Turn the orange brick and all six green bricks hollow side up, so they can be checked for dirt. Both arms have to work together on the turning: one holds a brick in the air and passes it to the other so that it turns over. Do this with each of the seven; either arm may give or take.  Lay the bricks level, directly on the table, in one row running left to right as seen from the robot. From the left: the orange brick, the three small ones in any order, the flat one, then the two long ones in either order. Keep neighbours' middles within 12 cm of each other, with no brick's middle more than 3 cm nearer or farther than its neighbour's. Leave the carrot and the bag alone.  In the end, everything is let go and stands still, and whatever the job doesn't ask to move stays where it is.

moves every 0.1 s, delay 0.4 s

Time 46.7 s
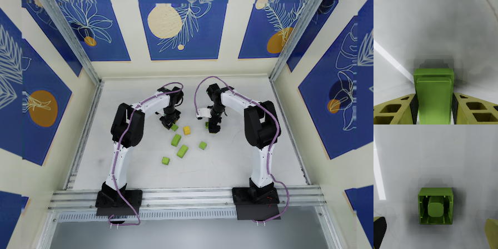C559 R530701371478597501502500600091 L476707372500600498561501580031

R482467486503497531500 L521469503516514472490
R482465487504497531500 L526472504517515471490
R481463488504497532500 L528470507519516470490
R482463488504497532500 L529466508521516469490
R483463487504497532500 L529462508522516468490
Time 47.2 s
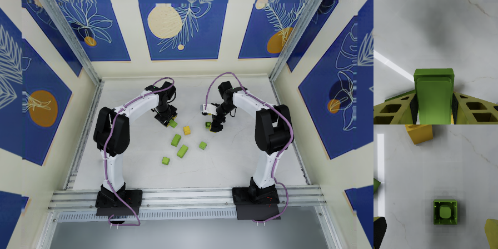C559 R526694367448585499502502600091 L476694367522597506565481573031

R483462486504497532500 L528460507523516468490
R484460487504497532500 L528458507524517468490
R484459487504497532500 L528456506524517468490
R486458486503498532500 L527455505524517468490
R487458486503498532500 L526453503525517468490
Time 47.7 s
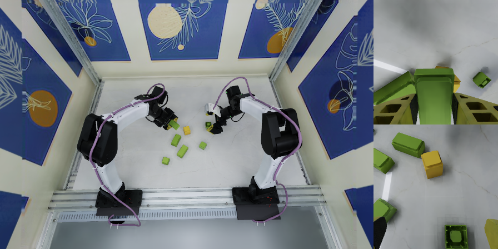C559 R521688363422563500501502600091 L481690364549586513564454561031

R488457485503498532500 L525452501526518468490
R489456486503497532500 L524450499526518468490
R490456487504496530500 L523448498527518468490
R491455489506496527500 L522446496528518468490
R490456490507496522500 L520445494528518468490
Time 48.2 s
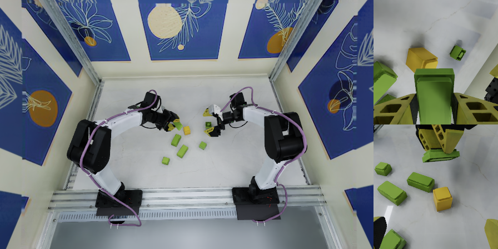C559 R516682358406533500500502600091 L487686361574565516553429546031

R488462489506496518500 L518444492527518468490
R482472490504497513500 L515447490527518468490
R477477491503499509500 L512453488526518469490
R480479495503501506500 L509462487523517472490
R487484501502505504500 L506467486522516475490
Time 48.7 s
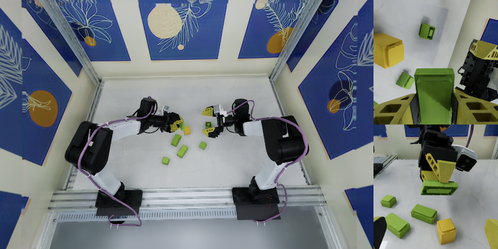C559 R514673357400506502501500600091 L493679358592537513533409526031

R494491505500506502500 L503467487520514480490
R496495505499505501500 L500469488519511484490
R498501504496503500500 L498473489517509489490
R499505503493502499500 L497480490514507492490
R499505503494502499500 L498489493509505496490
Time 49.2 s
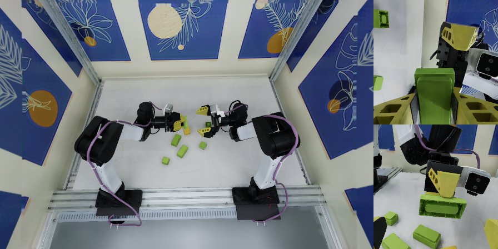C559 R507668354400499498498496600091 L497673356600508504508401510031

R499504503494502499500 L498496496506503498490
R499503503495502499500 L499500498503503499490
R499502503495502499500 L500503499501502500490
R499502503495502499500 L501505500500502501490
R499502503495502499500 L501502500
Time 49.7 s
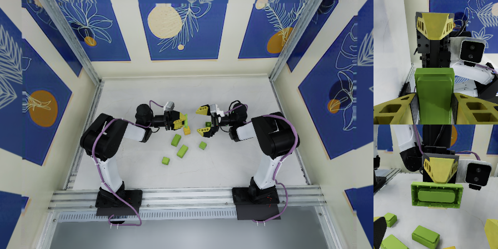C559 R507669354400499498498497600091 L497668355600500500500400503031

R499502503495502499500 L501500500502502500490
R499502503496502499500 L501497500504502499490
R499501503496502499500 L501496500506502499490
R499501503496502499500 L501495500506502499490
R499501503497502499500 L501495500506502499490
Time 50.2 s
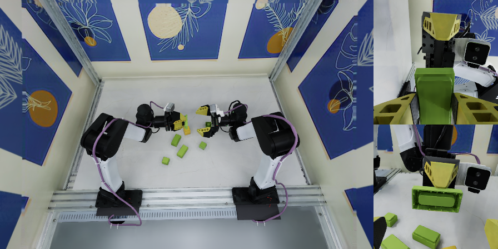C559 R507669354400499498498498600091 L497670355600502500502400508031

R499500503497502499500 L501495500506502498490
R499500503497502500500 L501494500507502498490
R499499503498502500500 L501494500507502498490
R499499503 L501493500507502498490
R499499503 L501493500507502498490
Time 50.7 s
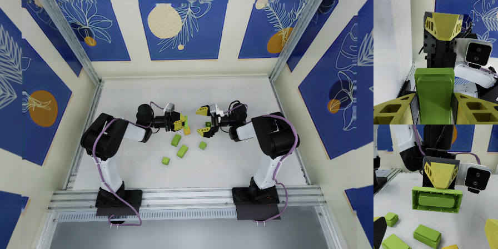C559 R507670354400500498498500600091 L497671355600503500503400509031

R499499503 L501493500507502498490
R499499503 L501493500508502498490
R499499503 L501493500507502498490
R493499506497503500500 L501493500507502498490
R487500510497504501500 L501493500507502498490
R479499509497503501500 L501493500507502498490
R475498508497503502500 L501493500507502498490
R481495506499503502500 L501493500507502498490
R484496506499503501500 L500493499506502498490
R486497506499503500500 L500495498505502499490
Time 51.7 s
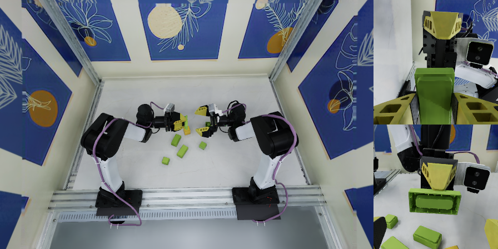C559 R504671355400500499499505600091 L497671355600503500503400509031

R486498506 L500497498503501499490
R487502504497502500500 L500498499
R490505504496502499500 L500498499
R495504502497501499500
R498502499
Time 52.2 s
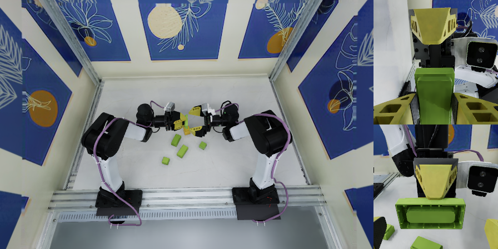C559 R497670356400499500500506600091 L497670355600502499502400505031

R501502497499499499500
R502502495
R501502495
R501502495
R501502496
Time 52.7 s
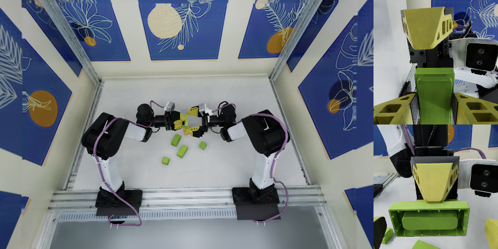C559 R496671356400499500500508600091 L497669355600501499501400504031

R501502496
R501502496
R501502496
R501502496
R501502496
R501500496
R501498497
R501497498
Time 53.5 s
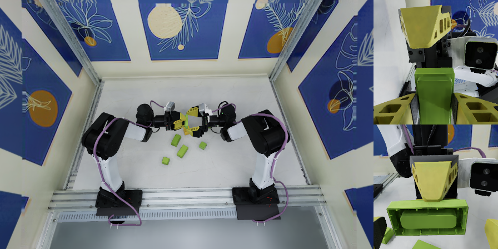C559 R496672356400500500500509600091 L497669355600501499501400503031

R500496498
R500496498
R501492500505501501500
R501487502508503501500
R502485501510503501500
R502484499510502501500
R502486500509502501500
R502490501506502500500
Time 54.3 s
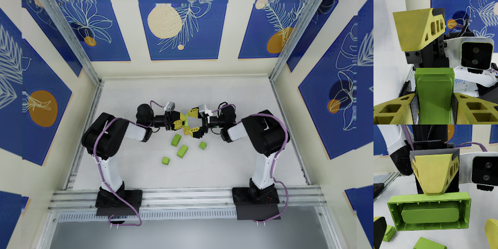C559 R496673355400501500500510600091 L497669355600501499501400503031

R501495500503501500500
R500498500501500500500
R500497500
R500497500
R500497500
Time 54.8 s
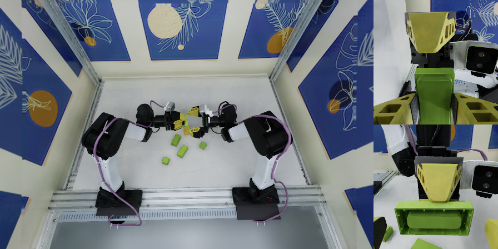C559 R496671355400501501501504600091 L497669355600501499501400503031

R500497500
R500497500
R500497500
R500497500
R500497500
R500497500
R500497500
R500497500
R500497500
R500497500
R500497500501500501464
R500498500501500501464
R500499500501500500482
R500499501501500500493
R500499501501500500493
R500499501500500500493
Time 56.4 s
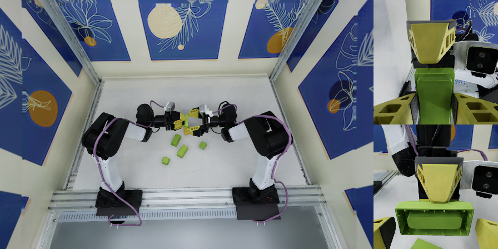C559 R496670355400501500500504600068 L497669355600501499501400503031

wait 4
L500500500500500500534
L500500500500500500534
L500500500500500500521
hold
R500498500
R500498500
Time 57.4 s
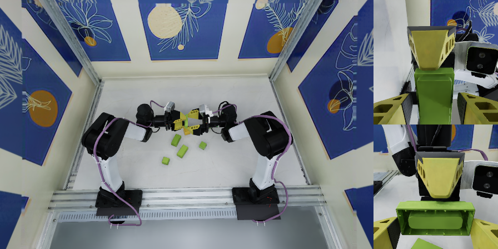C559 R496671354400501500500504600063 L497669355600501499501400503063

R507496499501500498490 L494498500501501503500
R514495498501499495490 L488495500501501505500
R519494500502499488490 L479494497502502511500
R522497503501499482490 L472488495504504516500
R523505504499499477490 L477493491504506520500
R524519500495498473490 L484504484501508523500
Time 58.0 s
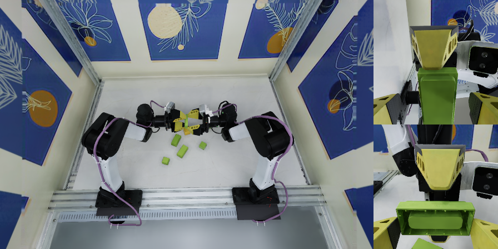C559 R497669354400502500500503600063 L497671355600503498503400504063

R532536496490499470490 L492518476497509527500
R540542495489500467490 L497522472497509529500
R548540495490500467490 L501520470499509531500
R550540493490499468490 L504521468500510531500
R537539489488498476490 L502521470498508524500
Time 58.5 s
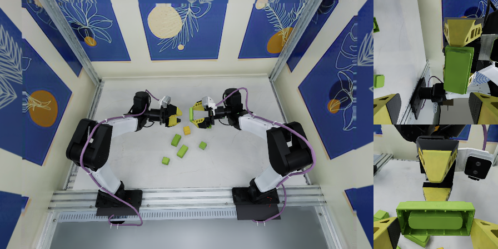C559 R504663359403524503501494600063 L492667357598520495519402495063

R537540488487498477490 L500523473497506524500
R540537491488498476490 L500523478498506525500
R533528496490499481490 L501517483498505520500
R536527498491499480490 L501517483499505521500
R538529496490498478490 L500520482499505523500
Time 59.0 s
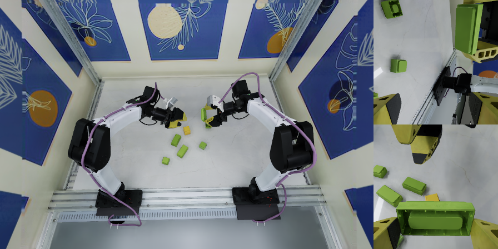C559 R520670360417555504502495600063 L494671352588547488545412487063

R532526496490499482490 L499516484499504519500
R536526496490499481490 L500516483499505521500
R540527496490499479490 L498517483499505523500
R533524496490499483490 L498514486499505520500
R536525496490500481490 L498515484500505521500
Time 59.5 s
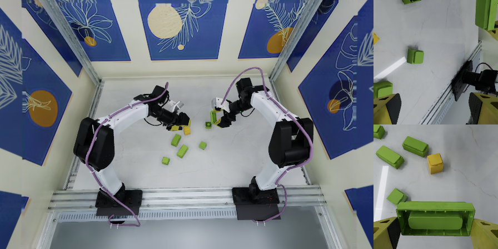C559 R533675362433574504501496600063 L498675348574565485562424479063

R540527495489500479490 L496516483500505524500
R533523496490500482490 L495513485500504521500
R537524497490500481490 L495514484500505522500
R541525496490499478490 L492515484500506525500
R534523495490500482490 L492512487500504522500
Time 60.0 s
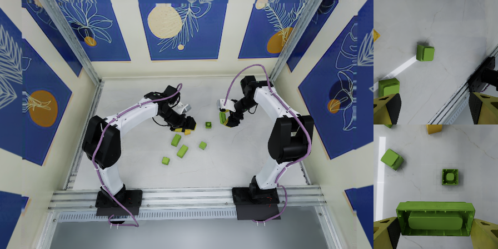C559 R545680364452588502500498600063 L501679346559579484574439471063

R538524495490500481490 L492512484500505523500
R543525495490500478490 L490513483501506526500
R535522495490500482490 L489510486500504522500
R535521495490500482490 L489511485501505524500
R536521495490500482490 L487511484501505527500
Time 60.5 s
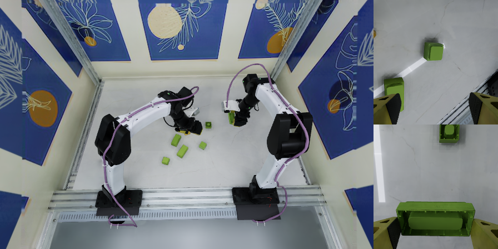C559 R557684366473596501500499600063 L505682343541590485582456463063

R535524494490500484490 L490511485503506531500
R533527493489500486490 L490511482503507533500
R525534490489500491490 L484510482502506533500
R518540487488500494490 L479508484502504532500
R512541483488500497490 L476509487502502528500
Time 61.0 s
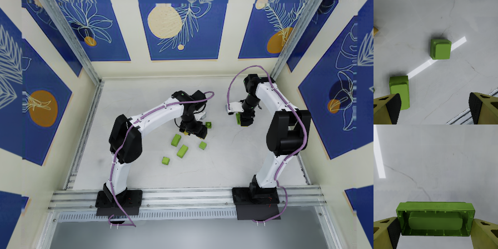C559 R569687367495600500500500600063 L510685342520597488585477453063

R508539482489500498490 L476511488501500524500
R506530486491500499490 L476520489500499519500
R505524490492500499490 L478527491499498515500
R501515507500501500490 L479527491499498513500
R499511517505501501490 L483523493500498510500
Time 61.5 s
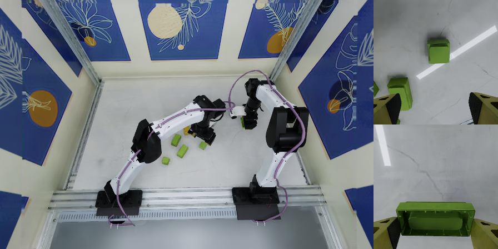C559 R575695365501600493500507600063 L514690338497600493583499444063

R498509520506501502490 L487516495501498508500
R499509514504501501490 L488510496501499507500
R499509508 L488505495501499507500
R499509504 L493502498501499505500
R499509501 L498500500502499503500
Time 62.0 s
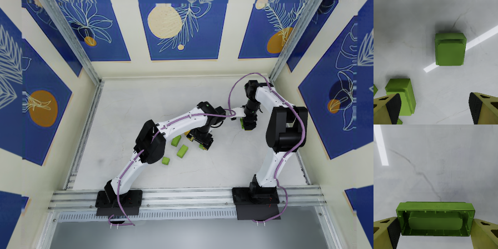C559 R575696367501600497499503600063 L510697337489599492583504445063

R499509500497501501490 L502499502503499500500
R499509499497501501490 L505498504503499499500
R500509499497501501490 L506497504503499499500
R500509499497501501490 L505496503502499499500
R500509499497501501490 L504498502502499499500
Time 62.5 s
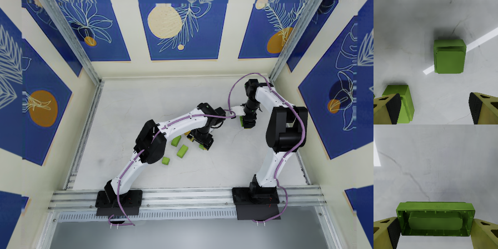C559 R575696370501600501499499600063 L512699338491599493583504445063

R500509499497501501490 L502500500501499500500
R500509499497501501490 L501500500501499500500
R499509499497501501490 L501500500501499500500
R499509499
R499507500 L497500497
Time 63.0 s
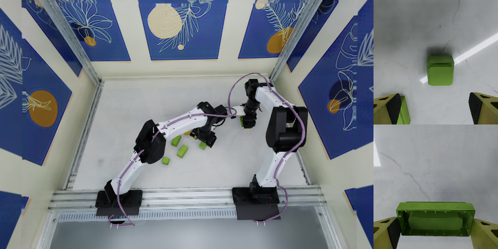C559 R575696370501600501499499600063 L516697341498600498583500445063

R499504500 L495500496499498503500
R499504500 L494500495499498503500
R499504500 L494500495499499504500
R499504500 L493500495498499504500
R499504500 L493500495498499504500
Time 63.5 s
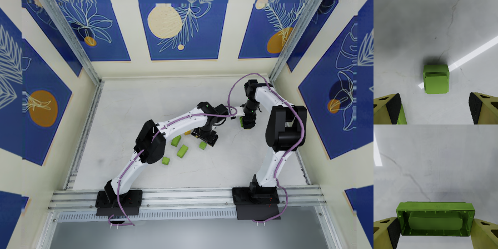C559 R575697369501600500499500600063 L518697342501600500583499445063

R499504500 L493500495498498504500
R499503500 L492501494498499504500
R499502500 L492501494498499504500
L492501494498499504500
L492501494498499504500
L492501494498498504500
L492501494498499504500
